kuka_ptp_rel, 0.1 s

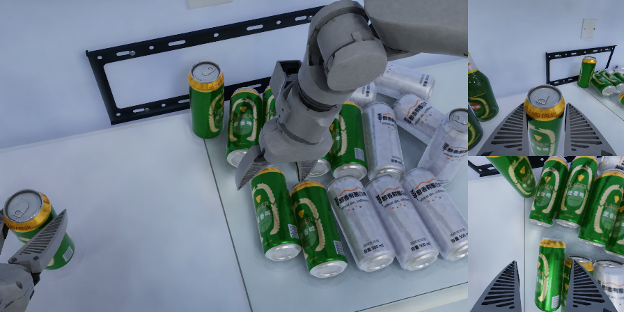R joints 11 -27 -109 -86 158 -44 -48, 494 21 99, 6 20 -98, 34 -93 -17, 101. L joints 151 4 -33 -153 -27 23 -12, 355 366 155, 91 0 -40, 0 -100 0, 74. Camera 24 36 826, 57 6 -82, 10 -100 0

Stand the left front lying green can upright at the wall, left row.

R: PTP_REL {A1 -0.68, A2 2.23, A3 -0.09, A4 4.02, A5 0.49, A6 -2.25, A7 0.32}
R: GRIP(84.3)
L: GRIP(33.1)
